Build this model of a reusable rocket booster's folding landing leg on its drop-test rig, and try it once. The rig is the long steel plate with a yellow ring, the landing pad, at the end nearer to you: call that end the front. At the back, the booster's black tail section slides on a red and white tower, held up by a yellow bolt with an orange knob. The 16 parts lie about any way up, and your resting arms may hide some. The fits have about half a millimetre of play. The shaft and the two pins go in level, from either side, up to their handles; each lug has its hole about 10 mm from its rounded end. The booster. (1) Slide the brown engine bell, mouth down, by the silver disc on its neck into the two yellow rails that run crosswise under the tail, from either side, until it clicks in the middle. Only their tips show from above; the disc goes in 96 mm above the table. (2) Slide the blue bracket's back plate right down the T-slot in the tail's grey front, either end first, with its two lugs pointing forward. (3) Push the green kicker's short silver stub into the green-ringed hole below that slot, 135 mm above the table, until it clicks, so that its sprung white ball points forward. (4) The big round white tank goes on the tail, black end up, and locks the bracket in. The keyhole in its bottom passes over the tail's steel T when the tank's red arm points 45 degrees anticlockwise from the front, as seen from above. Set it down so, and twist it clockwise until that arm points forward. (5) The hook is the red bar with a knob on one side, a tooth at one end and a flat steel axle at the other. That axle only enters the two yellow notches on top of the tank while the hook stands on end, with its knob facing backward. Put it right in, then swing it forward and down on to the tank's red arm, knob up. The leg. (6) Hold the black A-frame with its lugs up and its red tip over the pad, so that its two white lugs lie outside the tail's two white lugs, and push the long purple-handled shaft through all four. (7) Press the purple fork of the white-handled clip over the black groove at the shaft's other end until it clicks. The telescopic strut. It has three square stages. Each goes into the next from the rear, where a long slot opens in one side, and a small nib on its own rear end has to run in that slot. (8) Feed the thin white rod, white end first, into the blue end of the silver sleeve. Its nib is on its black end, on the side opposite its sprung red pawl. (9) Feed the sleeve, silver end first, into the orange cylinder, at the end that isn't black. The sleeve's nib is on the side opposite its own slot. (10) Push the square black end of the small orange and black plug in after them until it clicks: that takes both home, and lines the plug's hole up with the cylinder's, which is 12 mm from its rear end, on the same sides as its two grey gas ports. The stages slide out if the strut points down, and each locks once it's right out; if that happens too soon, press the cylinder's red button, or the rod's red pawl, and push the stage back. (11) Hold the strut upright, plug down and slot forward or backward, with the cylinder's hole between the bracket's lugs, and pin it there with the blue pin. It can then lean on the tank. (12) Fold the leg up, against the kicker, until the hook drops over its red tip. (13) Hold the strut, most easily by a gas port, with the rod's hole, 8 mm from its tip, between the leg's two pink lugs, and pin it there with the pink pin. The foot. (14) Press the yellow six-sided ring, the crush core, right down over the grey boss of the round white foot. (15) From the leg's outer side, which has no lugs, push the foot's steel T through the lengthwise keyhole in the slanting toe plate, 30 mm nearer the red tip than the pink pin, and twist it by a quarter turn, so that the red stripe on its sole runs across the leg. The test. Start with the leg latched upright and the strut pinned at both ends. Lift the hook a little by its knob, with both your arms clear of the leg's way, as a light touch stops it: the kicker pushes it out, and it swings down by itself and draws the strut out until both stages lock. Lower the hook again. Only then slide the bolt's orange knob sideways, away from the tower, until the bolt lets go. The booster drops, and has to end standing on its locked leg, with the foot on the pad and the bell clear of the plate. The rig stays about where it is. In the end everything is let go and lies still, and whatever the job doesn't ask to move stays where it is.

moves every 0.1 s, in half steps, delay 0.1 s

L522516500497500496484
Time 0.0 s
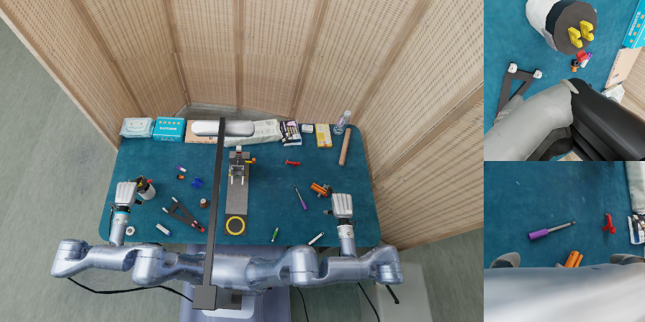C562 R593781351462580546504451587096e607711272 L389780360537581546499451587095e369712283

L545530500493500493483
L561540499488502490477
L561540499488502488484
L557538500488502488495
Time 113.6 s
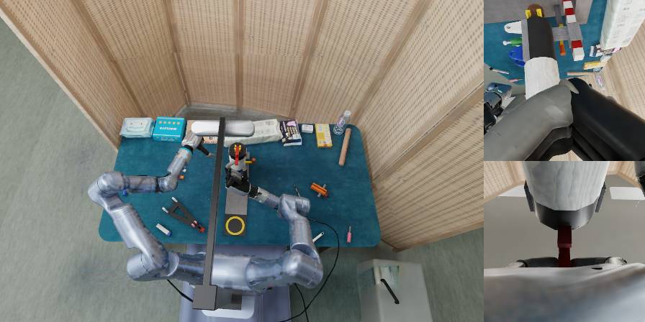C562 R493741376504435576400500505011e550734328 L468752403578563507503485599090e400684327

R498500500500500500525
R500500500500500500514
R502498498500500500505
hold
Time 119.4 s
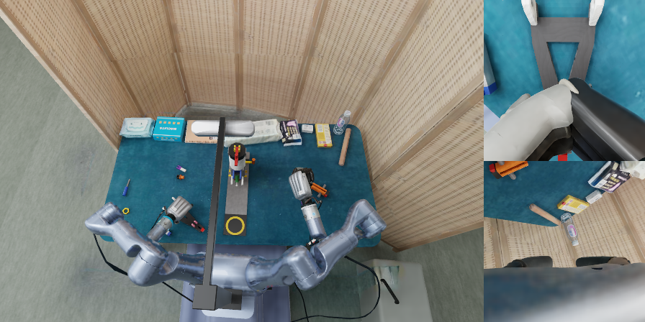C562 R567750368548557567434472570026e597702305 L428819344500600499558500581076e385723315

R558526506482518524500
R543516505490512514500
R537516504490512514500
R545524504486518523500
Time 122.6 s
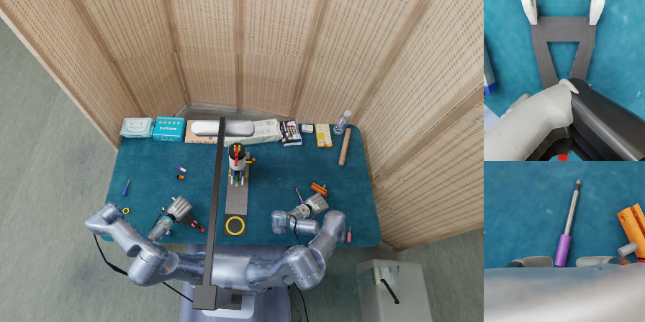C562 R580813356483592535586497551026e582741307 L428819344500600499558500581076e385723315

R499520494505514505500
R499516496503512504500
R500514498503512504500
R499514496505512503500
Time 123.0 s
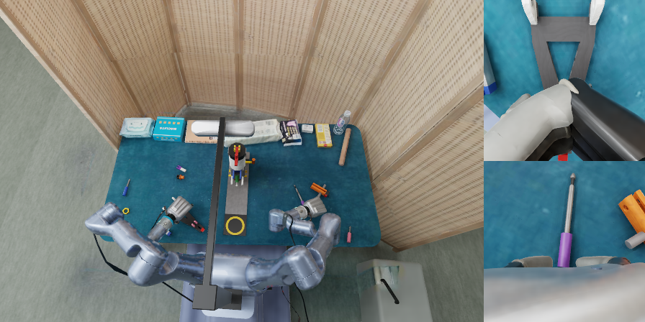C562 R580817355484590539591498542026e579746306 L428819344500600499558500581076e385723315

R499514496505512503500
R499514496503510504500
R499514496503510504500
R500510498502508502500
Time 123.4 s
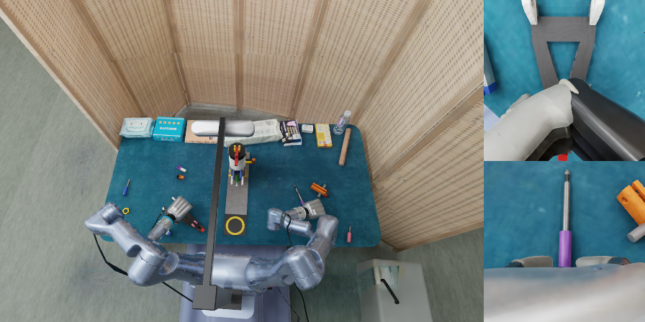C562 R580820354485589543594499535026e577748305 L428819344500600499558500581076e385723315

R500504498
Re499492508
Re501492508
hold
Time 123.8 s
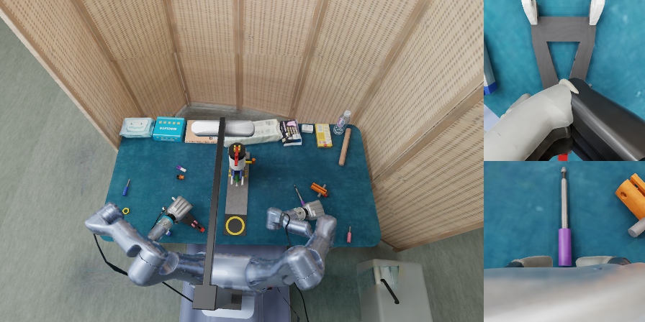C562 R580821354485588544595500532026e576749306 L428819344500600499558500581076e385723315

hold
hold
hold
R497512507 L500514498
R496522513 L500524498498500502500
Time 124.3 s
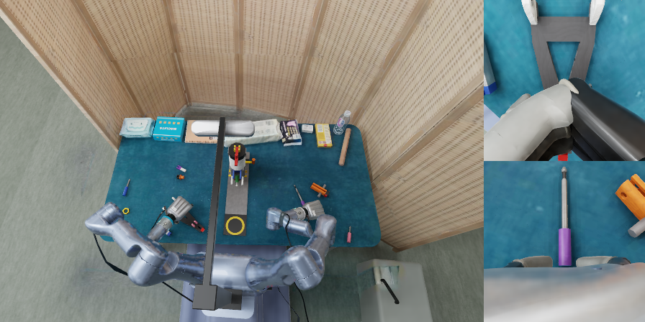C562 R580821354486589544595500532026e576748306 L428820344500600499558500581076e385724315

R494522513 L498526498
R496518511 L498520500
R496514511 L498516500
R497508507 L498510502
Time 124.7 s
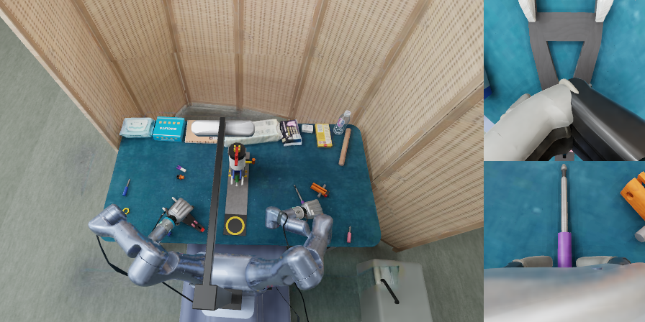C562 R579825356486589544595500532026e573750307 L428824343499600499558502581076e386727315

R497508507 L500510502
R499512506e494494511 L500512502
R497512509e492494514 L500514500
R499508504 L500510502
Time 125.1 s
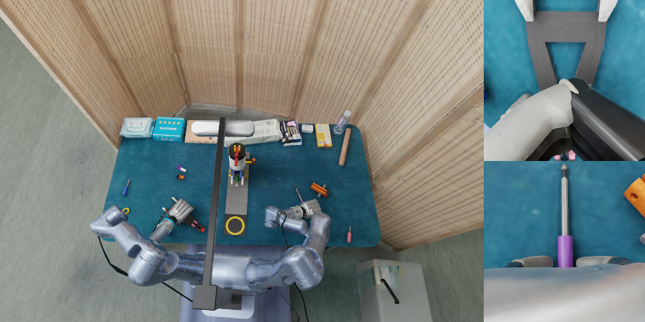C562 R579827357485589544595500532026e572750308 L428827343499600499558502581076e386729314

R500506502 L500506502
R500506500500498500471 L500502502500500500460
R500502500500498500471 L500502500500500500460
R500500500500500500489 L500502500500500500460
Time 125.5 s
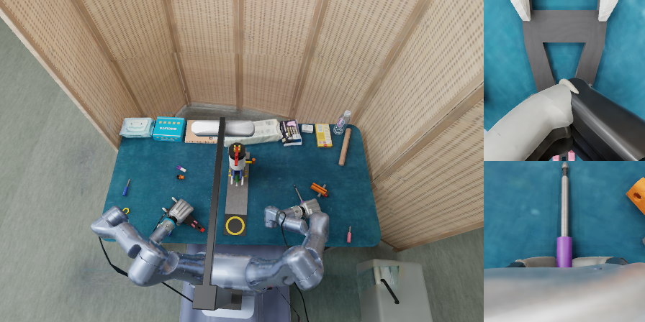C562 R579828358485589544594500533016e571750309 L428828343499600499559501581056e387730314

R502500500500500500488 L500502500500500500460
R502500500500500500488 L500502500500500500460
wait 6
R500478500 L500472500
R500454500 L502442500500502502490
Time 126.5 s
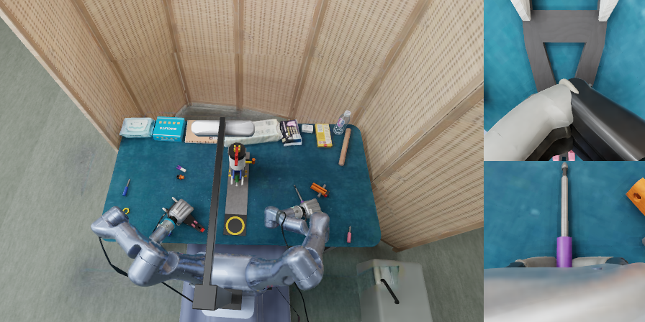C562 R579827358485589544594500533016e572749309 L428827343499600499559501581056e386729314

R530444495 L530428499507516503490
R553448489 L559432492511530502490
R570462480 L571450490511532502490
R565474478 L568468492511528504490
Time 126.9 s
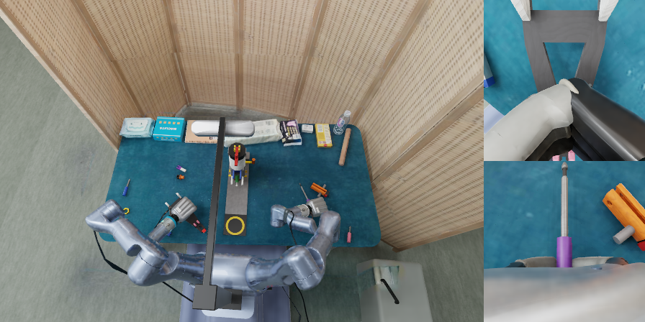C562 R586817356485588544594500533016e580743307 L435814342496600505569499572056e386722318

R555484480 L561480491509522503490
R551480477 L563484491509522503490
R550476473 L568484492511526502490
R548476473 L568486494508524501490
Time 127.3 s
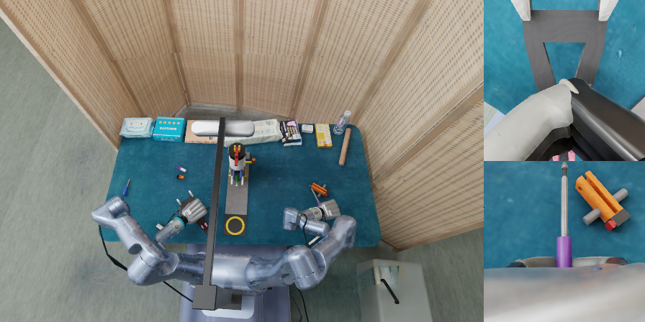C562 R597813351485589544595500533016e590737301 L447810341494599513581497558056e390722322

R536472475 L566490494509522503490
R528466475 L572492493511524504490
R524468477 L568492494509524503490
R514482487 L568494496509524503490
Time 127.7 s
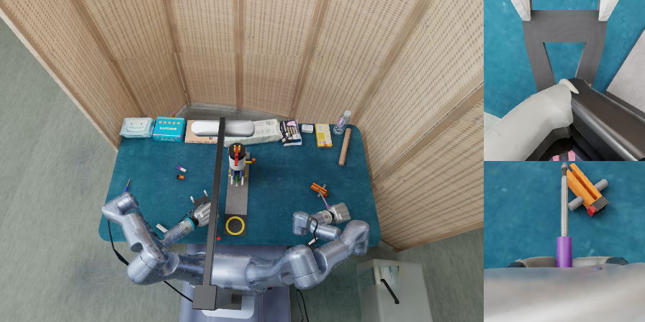C562 R604807346485589544594500533016e597731296 L461809339494598521590496543056e397724326

R504494497 L571496498511526504490
L564498497509524503490
L563502503511524504490
L570504506513528504490
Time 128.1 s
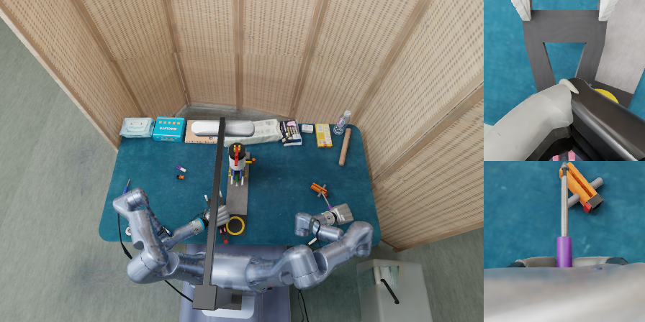C562 R605806345485589544594500533016e598729295 L474809338496596528596497527056e405725331

L558500504509524503490
L549506514511524504490
L550512518511524504490
L546510518511522504490
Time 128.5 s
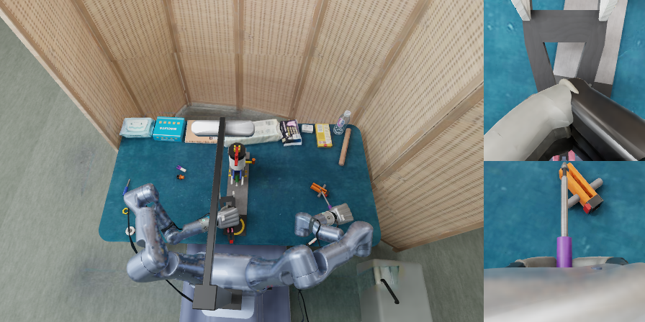C562 R605806345485589544594500533016e598729295 L485810339499594534600498509056e413724334

L528510523509516503490
L515512526504510501490
L505512528504506501490
L506508521504504501490
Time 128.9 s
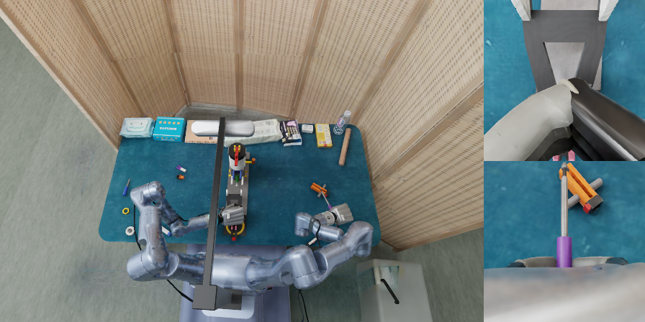C562 R605806345485589544594500533016e598729295 L490813344501592538600499499056e419723336

L505506517504504501490
L506506513
L504506513502504500490
L504506511
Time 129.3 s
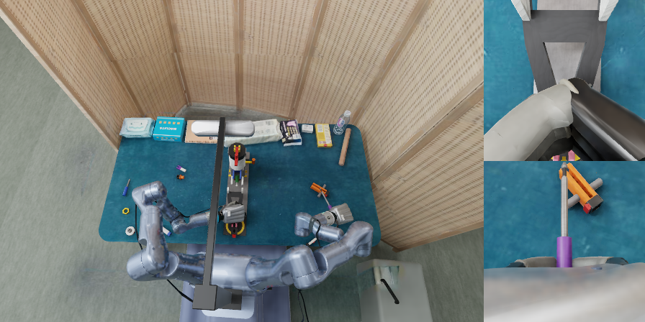C562 R605806345485589544594500533016e598729295 L491815347502592539600499497056e420723336

Re499494508 L502506514502504502490
Re499494508 L503502508
L501500504
hold
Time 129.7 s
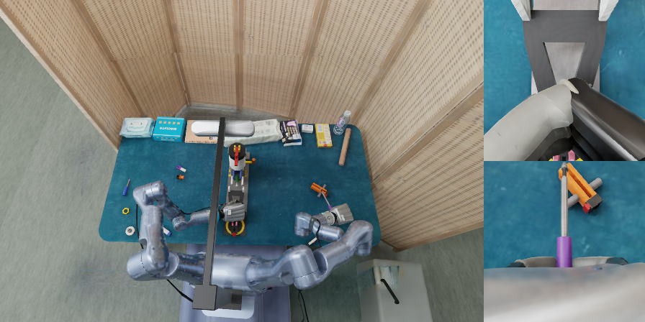C562 R606806344485589544595500533016e598728295 L492815349502592540600500496056e421723337

hold
L501498506
L502498512502502502490
L502498514
L502498512
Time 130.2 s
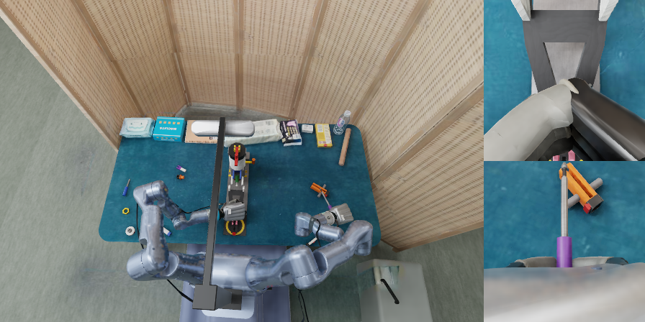C562 R605806345485589544594500533016e598728295 L492815350501592540600501495056e421723337

L502498512
L502498514
L502498510
L501496508
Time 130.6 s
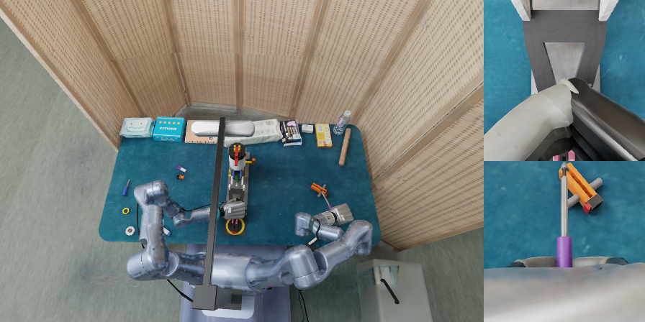C562 R605806345485589544594500533016e598728295 L492816351501592540600501495056e422722337

L501496504
L501496504
L501498504
L501498504
L501498504
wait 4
R474498513494492503490 L502500514
R450496527491484508490 L503500526
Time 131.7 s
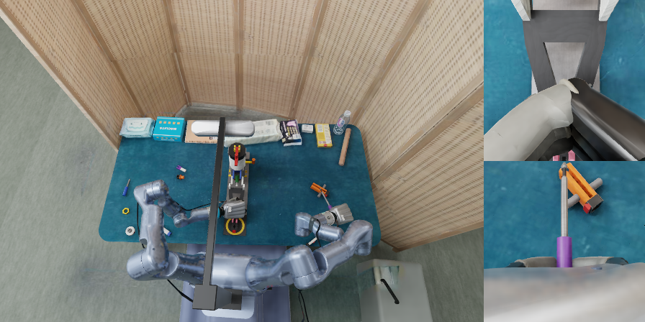C562 R605806345485589543594500534016e598727296 L492815352501591540600501495056e422722337

R436494538490478512490 L500498520
R436494538486476513490 L499500506
R452494529490482510490
R452494529490480512490
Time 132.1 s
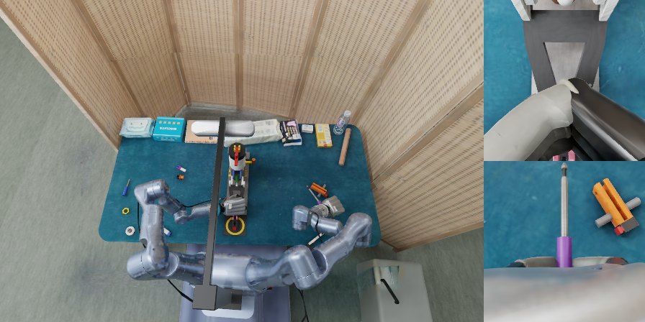C562 R593805351473591532588510547016e597723301 L492815355502591541600501495056e422721338

R444496530484474513490
R438494539485470517490
R442494539485472517490
R446494538485472517490
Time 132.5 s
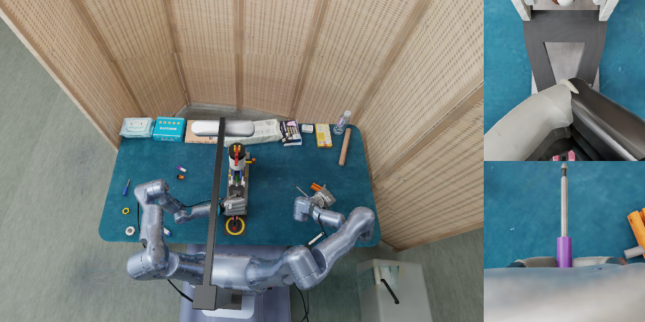C562 R582804357460590514576524561016e597717305 L492815356502591541600501495056e422721338

R443492536485472517490
R445492534485472517490
R445494534485472517490
R445494534487472517490
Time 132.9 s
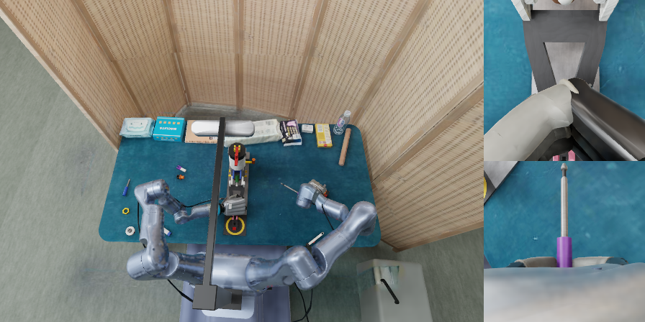C562 R571803364449586492558540571016e595710308 L492815355501591541600501495056e422721338

R445494534485472517490
R443494532485472517490
R441492533485474517490
R438494529483474517490
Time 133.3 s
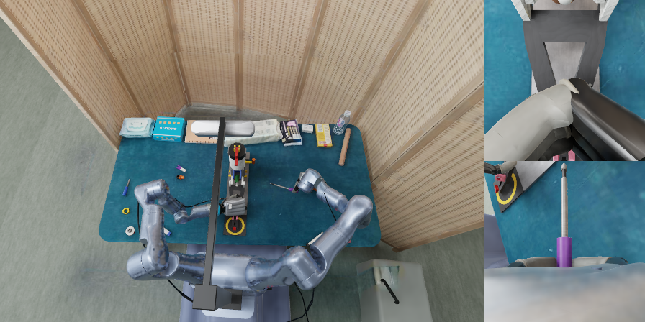C562 R559803370445577467533556576016e590708314 L492815355501591541600501495056e422721338

R436496530485474519490
R433496524485476519490
R438496519486480515490
R452496515490486512490
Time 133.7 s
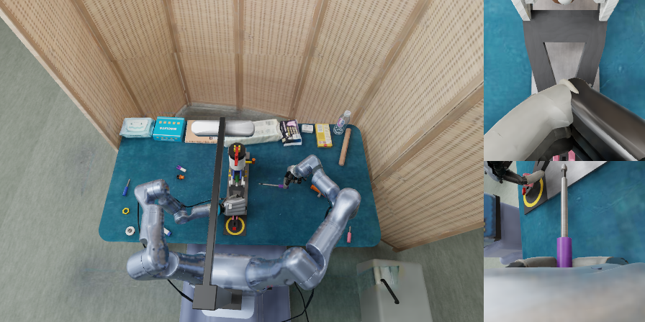C562 R549802374446568450514566574016e584710320 L492815355501591541600501495056e422721338

R461500507493494507490
R468500502495498505490
R470500501
R478500502498496502490
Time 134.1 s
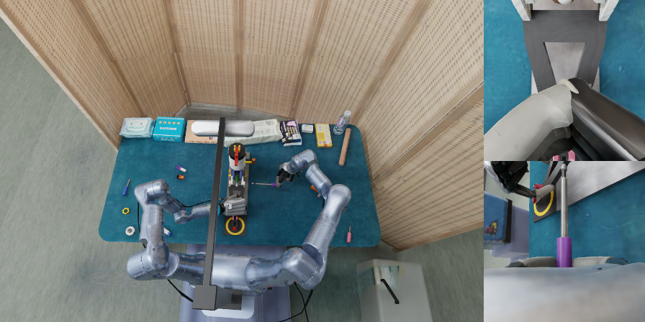C562 R541802376446563444507570571016e578713324 L492815355501591541600501495056e422721338

R482500501
R484500501
R484500501498498500490
R486500500
